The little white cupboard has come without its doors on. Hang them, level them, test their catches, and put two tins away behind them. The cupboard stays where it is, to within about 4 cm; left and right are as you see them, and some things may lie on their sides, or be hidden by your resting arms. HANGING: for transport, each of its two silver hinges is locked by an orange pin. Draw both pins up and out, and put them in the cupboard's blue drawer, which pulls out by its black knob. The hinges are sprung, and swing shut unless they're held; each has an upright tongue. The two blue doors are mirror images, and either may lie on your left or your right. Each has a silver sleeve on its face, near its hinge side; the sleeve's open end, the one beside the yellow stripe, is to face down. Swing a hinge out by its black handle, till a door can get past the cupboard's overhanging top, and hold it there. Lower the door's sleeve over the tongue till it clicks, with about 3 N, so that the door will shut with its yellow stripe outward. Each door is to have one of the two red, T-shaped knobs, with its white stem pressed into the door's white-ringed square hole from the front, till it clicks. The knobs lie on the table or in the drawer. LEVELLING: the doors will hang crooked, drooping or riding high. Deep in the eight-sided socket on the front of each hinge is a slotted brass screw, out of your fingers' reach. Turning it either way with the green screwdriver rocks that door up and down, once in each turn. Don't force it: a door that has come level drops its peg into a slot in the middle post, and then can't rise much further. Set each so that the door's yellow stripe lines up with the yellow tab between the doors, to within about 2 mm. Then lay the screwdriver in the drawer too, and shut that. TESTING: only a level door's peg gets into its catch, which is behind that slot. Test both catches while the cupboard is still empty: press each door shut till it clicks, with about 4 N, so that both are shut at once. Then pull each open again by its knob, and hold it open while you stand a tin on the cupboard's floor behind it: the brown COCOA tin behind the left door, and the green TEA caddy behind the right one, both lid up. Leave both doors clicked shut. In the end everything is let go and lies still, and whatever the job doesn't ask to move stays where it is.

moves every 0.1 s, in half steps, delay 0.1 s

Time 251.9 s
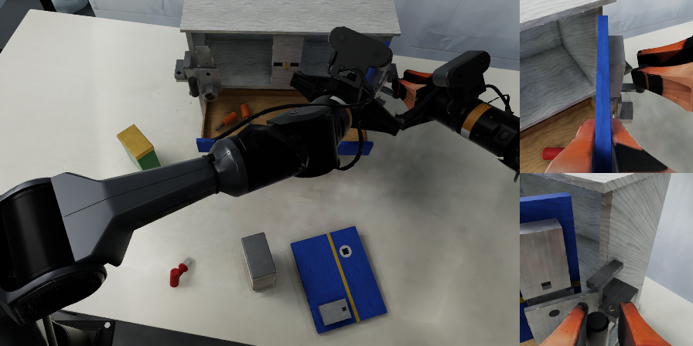C562 R564625366448531580583500555024 L543616351546553571584499446008

L500520500
L500518500
L500518500
L500518500
L500518500
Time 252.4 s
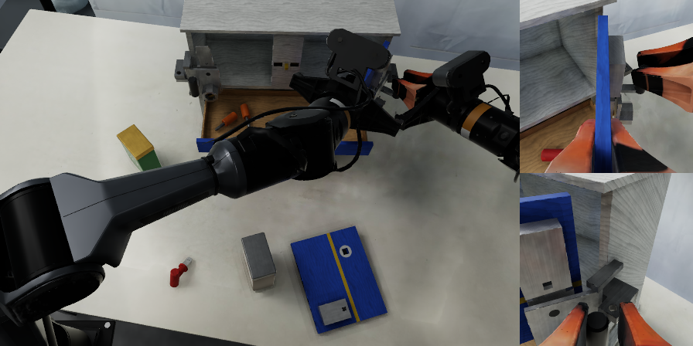C562 R564625366448531580583500555024 L543616351547553571584499446008

L500518500
L500518500
L500516500
L500514500
L500508500
hold
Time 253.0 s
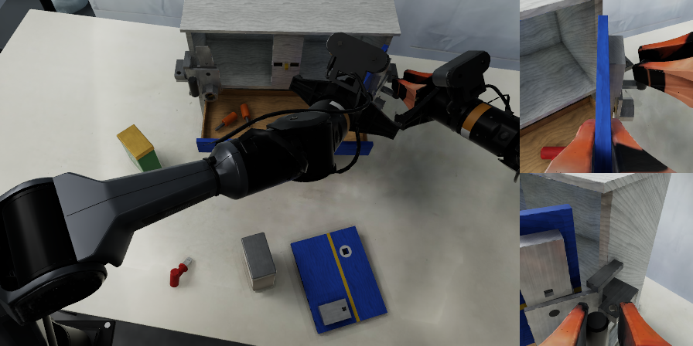C562 R564625366448531580583500555024 L543618351546553571584499446008

hold
L500502500500500500527
L500502500500500500527
L500502500500500500518
hold
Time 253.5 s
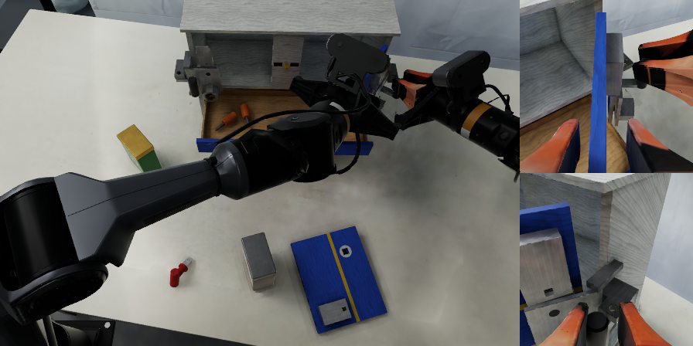C562 R564625366448531580583500555024 L543619351546554571584500446033

hold
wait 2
L486474480
L474450460
L462430446
L460420434
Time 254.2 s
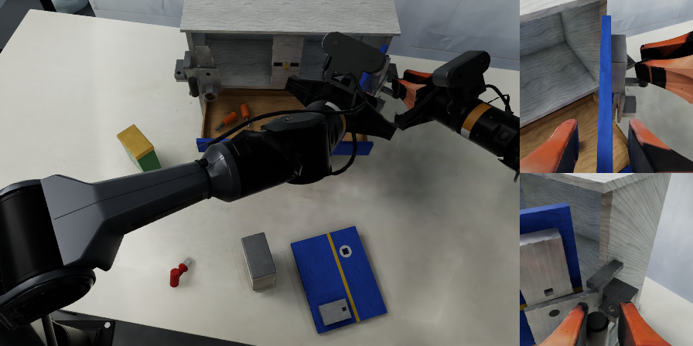C562 R564625366448531580583500555024 L539613348546553572584500446033

L459424430
L457430431
L471456452
L483480473
L494498487
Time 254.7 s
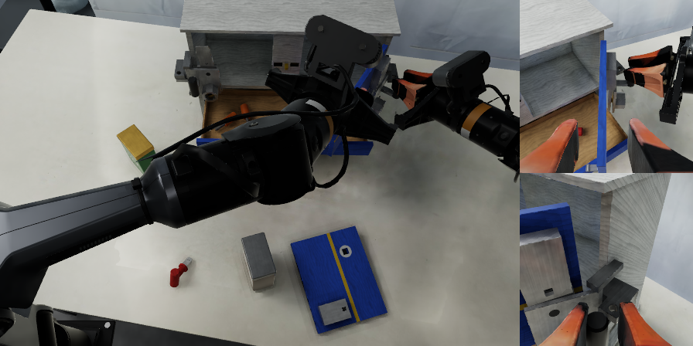C562 R564625366448531580583500555024 L533600337546552572584500446033

L498500490
L498500490
L498500490
L499498492
L499498496
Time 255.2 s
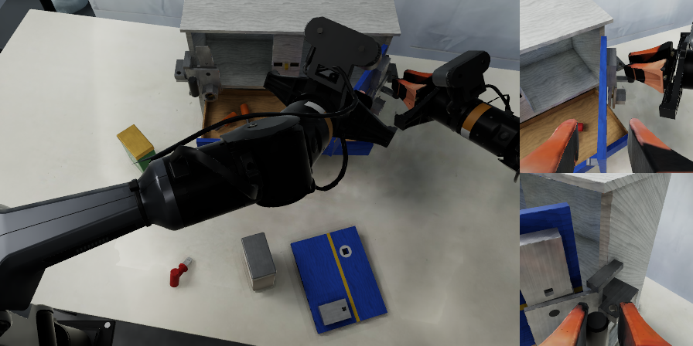C562 R564625366448531580583500555024 L533600337546553571584500446033

hold
hold
hold
R493500495498514502500 L499516474496508509525
R486498492498526502500 L497534448491516518525
